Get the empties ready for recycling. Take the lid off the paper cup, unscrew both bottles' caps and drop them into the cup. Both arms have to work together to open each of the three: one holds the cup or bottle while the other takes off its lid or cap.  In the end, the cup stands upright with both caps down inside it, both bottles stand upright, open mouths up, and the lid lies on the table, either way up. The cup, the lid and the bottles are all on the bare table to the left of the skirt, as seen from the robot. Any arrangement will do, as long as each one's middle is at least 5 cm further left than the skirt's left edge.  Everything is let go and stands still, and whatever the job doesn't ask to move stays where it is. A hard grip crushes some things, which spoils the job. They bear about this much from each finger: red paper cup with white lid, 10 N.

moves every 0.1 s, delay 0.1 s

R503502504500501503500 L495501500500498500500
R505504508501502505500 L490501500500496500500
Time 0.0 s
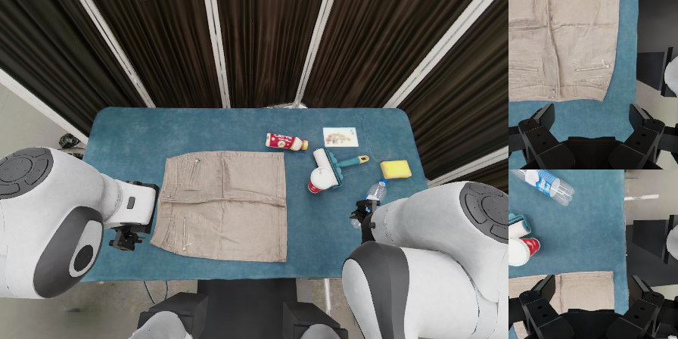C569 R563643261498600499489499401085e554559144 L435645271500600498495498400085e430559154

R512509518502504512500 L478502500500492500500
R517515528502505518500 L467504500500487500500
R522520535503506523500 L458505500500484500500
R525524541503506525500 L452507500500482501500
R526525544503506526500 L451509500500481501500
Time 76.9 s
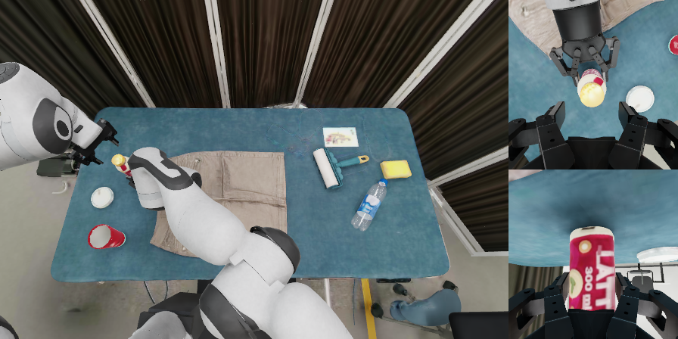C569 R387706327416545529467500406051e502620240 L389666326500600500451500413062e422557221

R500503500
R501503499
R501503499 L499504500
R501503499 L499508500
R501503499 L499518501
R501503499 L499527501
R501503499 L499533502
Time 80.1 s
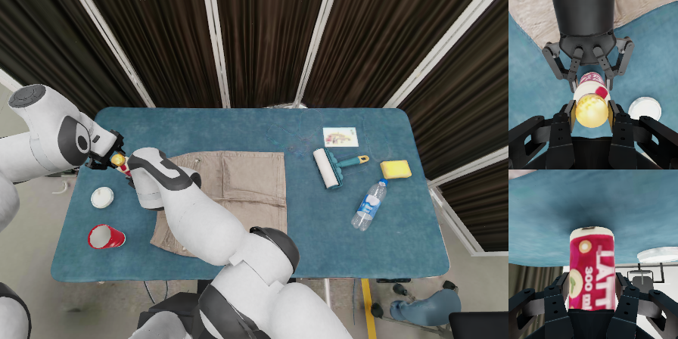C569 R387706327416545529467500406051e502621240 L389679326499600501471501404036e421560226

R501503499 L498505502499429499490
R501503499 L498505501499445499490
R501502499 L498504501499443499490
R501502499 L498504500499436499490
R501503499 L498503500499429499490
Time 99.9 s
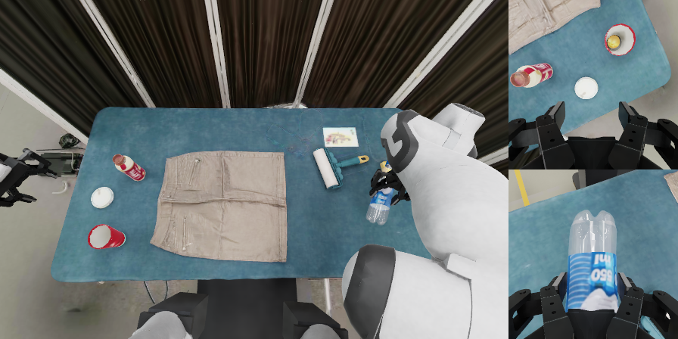C569 R607681293484590459406499534057e554570232 L366645292500600500451500413062e413553185

R476473489501482498490
R470475489501480499490
R463480489502478498490
R457485490503477498490
R454492491504477499490
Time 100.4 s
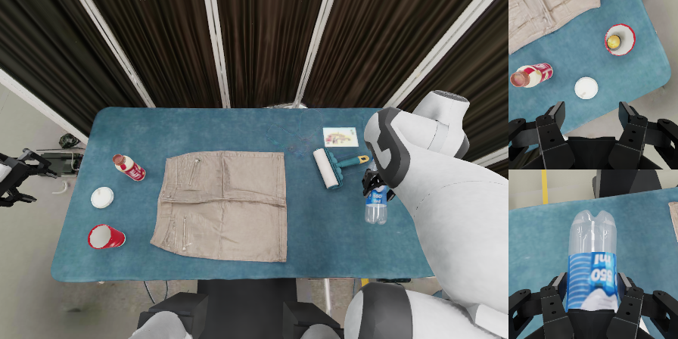C569 R595672292494590457401499512057e552563223 L366645292500600500451500413062e413553185

R455498493505477499490
R455503494506477499490
R456506495507477499490
R455506495507478500490
R455506495508478500490
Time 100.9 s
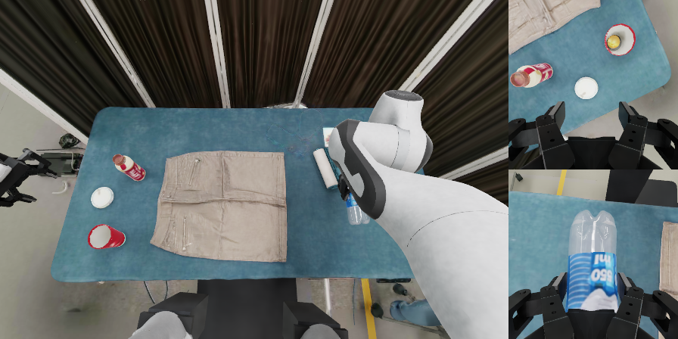C569 R577672292505591460401499486057e550558213 L366645292500600500451500413062e413553185

R455506496508478501490
R455506497509479501490
R455506497509479501490
R455506497509480502490
R454506497509480502490
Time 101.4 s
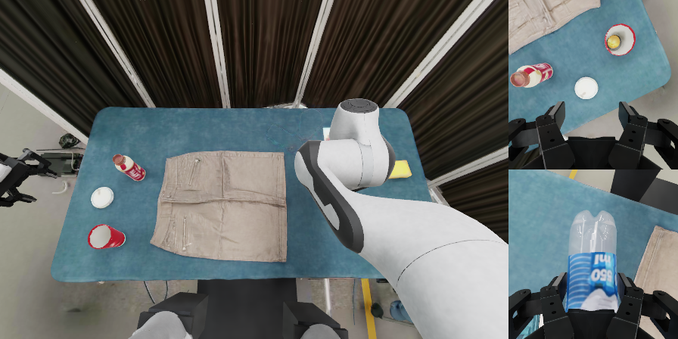C569 R559673292512594468407499463057e551555207 L366645292500600500451500413062e413553185

R454506497509480503490
R455506498509480503490
R455506498509481503490
R455506498509482504490
R454506498510482504490
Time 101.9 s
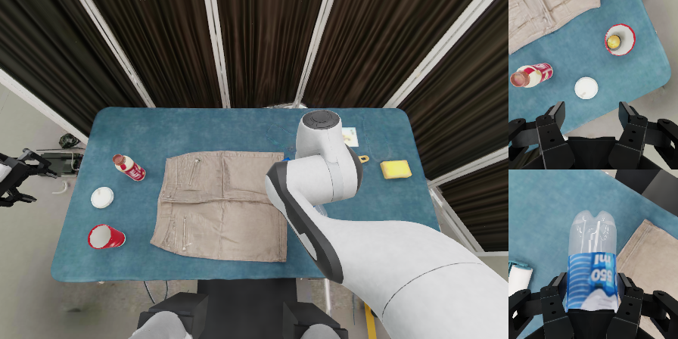C569 R541675292513597478417498444057e550554203 L366645292500600500451500413062e413553185

R454505498510482505490
R453505498510483506490
R453505498509483506490
R452505498509484507490
R451506498509485508490
